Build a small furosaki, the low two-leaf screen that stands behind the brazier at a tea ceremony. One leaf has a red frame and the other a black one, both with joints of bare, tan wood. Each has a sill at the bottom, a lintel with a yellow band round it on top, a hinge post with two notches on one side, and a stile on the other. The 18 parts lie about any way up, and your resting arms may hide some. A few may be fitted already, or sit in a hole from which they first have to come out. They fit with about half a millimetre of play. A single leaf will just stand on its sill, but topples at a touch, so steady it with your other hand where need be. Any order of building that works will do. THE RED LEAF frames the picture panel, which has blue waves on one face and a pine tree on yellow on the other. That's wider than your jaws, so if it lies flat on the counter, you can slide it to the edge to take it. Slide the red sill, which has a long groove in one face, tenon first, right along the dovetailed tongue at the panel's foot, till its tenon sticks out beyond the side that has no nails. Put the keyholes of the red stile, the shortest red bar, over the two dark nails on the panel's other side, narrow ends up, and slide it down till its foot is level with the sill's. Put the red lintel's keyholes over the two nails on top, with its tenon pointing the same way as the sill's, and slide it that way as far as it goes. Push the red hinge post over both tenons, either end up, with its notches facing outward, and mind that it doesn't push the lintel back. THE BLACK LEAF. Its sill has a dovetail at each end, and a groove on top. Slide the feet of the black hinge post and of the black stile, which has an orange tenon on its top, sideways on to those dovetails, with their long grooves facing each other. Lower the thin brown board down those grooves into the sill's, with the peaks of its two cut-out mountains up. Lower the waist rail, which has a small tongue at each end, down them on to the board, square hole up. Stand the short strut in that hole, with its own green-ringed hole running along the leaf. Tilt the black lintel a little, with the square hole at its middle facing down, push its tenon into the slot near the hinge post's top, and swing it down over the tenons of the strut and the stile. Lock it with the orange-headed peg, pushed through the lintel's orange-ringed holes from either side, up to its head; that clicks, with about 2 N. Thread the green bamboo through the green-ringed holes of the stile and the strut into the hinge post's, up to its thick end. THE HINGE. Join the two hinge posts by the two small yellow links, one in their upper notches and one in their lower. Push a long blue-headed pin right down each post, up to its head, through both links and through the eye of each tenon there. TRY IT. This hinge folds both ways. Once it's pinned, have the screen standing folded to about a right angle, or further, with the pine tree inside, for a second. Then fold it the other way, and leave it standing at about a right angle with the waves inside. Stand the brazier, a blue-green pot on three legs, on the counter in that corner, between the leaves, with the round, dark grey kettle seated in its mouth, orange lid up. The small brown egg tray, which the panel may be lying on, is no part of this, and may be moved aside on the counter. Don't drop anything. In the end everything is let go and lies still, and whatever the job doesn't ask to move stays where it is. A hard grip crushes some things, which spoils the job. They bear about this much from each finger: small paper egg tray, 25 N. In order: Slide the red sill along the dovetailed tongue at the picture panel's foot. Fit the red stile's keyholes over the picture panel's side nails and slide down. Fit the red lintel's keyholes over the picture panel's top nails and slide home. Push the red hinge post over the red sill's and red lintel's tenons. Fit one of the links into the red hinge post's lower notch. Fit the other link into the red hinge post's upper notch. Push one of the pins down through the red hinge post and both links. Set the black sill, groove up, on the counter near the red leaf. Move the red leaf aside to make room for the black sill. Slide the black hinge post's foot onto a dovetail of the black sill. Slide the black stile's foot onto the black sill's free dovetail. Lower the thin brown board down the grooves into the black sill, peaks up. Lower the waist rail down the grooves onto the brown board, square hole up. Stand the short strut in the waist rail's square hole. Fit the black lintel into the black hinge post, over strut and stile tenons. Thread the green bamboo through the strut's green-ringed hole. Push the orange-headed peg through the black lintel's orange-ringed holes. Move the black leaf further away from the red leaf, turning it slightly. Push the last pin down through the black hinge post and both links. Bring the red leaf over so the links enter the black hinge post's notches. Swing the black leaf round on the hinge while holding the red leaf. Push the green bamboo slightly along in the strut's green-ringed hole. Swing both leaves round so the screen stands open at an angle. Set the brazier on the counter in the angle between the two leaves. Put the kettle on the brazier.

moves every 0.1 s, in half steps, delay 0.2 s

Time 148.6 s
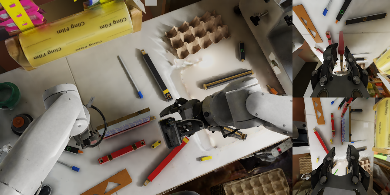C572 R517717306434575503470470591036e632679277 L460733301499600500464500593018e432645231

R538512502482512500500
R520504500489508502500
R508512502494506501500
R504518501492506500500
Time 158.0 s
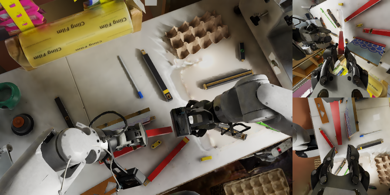C572 R525725305434575495482491598036e636684273 L501716296565572525429569485018e428636216

L513512507501504496490
L511510506
L511508506500504498490
L511508506
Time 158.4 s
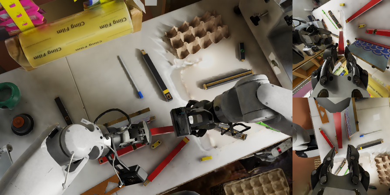C572 R525725305434575495482491598036e636684273 L503718298568570523431571488018e429638220

L509508506500504498490
L509508504
L509506504500502498490
L509506504500504498490
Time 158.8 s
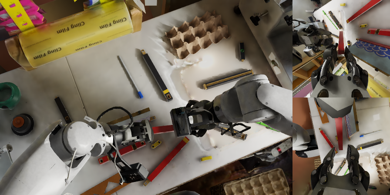C572 R525725305434575495482491598036e636684273 L505720299569569522432572490018e430640222

L507506506
L507506504500502498490
L509506504
L509506504500502498490
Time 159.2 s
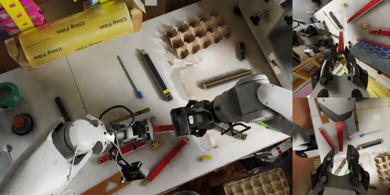C572 R525725305434575495482491598036e636684273 L506721300570568521432573491018e430641224

L509506504500504498490
L507506504
L507506504500502498490
L509506504
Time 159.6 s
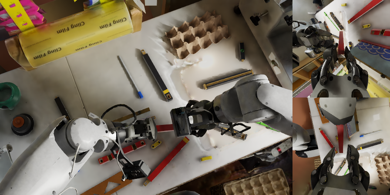C572 R525725305434575495482491598036e636684273 L508722301572567520433574492018e430642226

L505506503500502498490
L504502501
hold
hold
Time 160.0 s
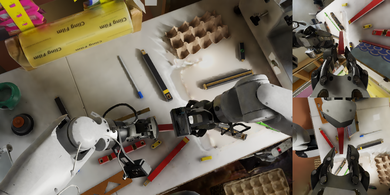C572 R525725305434575495482491598036e636684273 L509723302573566519434575493018e431643227

hold
R488512497
R480522498
R481526494
R485522495
R491514496
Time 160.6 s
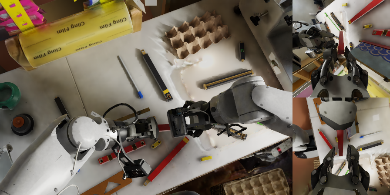C572 R523727305434575495482490598036e635684275 L509723302573566519434575493018e431643227

R493512496
R490512498
R491514496
R491512496
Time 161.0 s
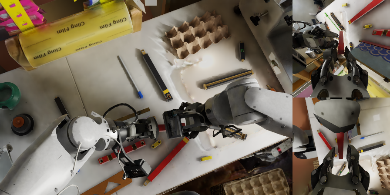C572 R520730305434575495482490598036e634683276 L509723302573566519434575493018e431643227

R493512496
R492512498
R496508499498500500470
R498504498498500500470
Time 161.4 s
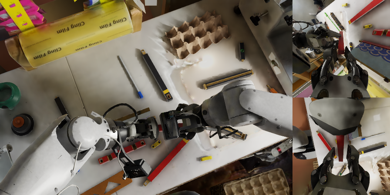C572 R519732305434575495482490598036e633682277 L509723302573566519434575493018e431643227

R500502500500500500481
R500502500500500500489
R500502500500500500489
R500500500500500500489
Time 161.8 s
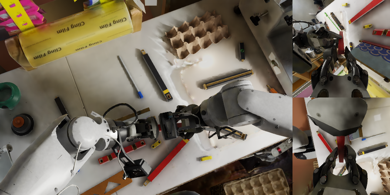C572 R518732304434575495482491598018e632682278 L509723302573566519434575493018e431643227

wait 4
L500500500500500500514
L500500500500500500514
L500500500500500500511
hold
hold
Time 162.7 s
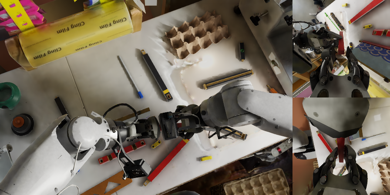C572 R518732304434575495482491598018e632682278 L509723302573566519434575493030e431643227

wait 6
L492492498
L482484496
L476478497
L480484498
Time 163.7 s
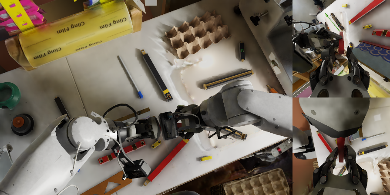C572 R518732304434575495482491598018e632682278 L508722301573566519434575493031e430643227

L480486498
L477484495
L474480496
L480484496
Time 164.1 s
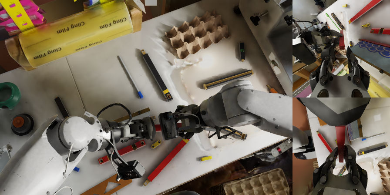C572 R518732304434575495482491598019e632682278 L505719301573566519434575493031e429642224

L488494497
L494500499
L496500501
L496500501
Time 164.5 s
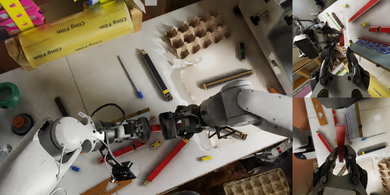C572 R518732304434575495482491598019e632682278 L502716300573566519434575493031e427641221

L496500501
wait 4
R495484521495512497490
R490470545489524494490
R487458559492526492490
R486458556490526492490
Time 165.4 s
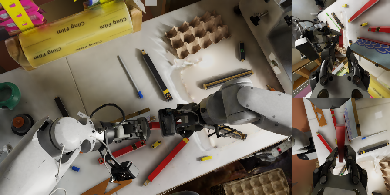C572 R518731307435576496488495599019e631681279 L502716300573566519434575493031e427641221

R483458558490528492490
R485462560490528492490
R486466556488530491490
R486472556488532491490
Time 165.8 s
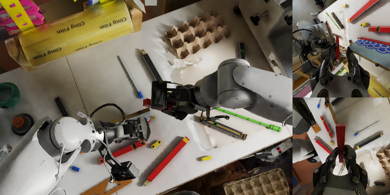C572 R516723318440580502509504600019e624674283 L502716300573566519434575493031e427641221

R483474551488530491490
R483474548486530491490
R482474543486530491490
R481476541488530491490
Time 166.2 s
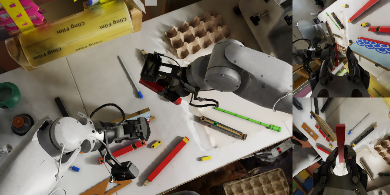C572 R513718329446584506532514594019e615668287 L502716300573566519434575493031e427641221

R478476534486530491490
R475476529486530491490
R472474525485530493490
R471474518485530493490
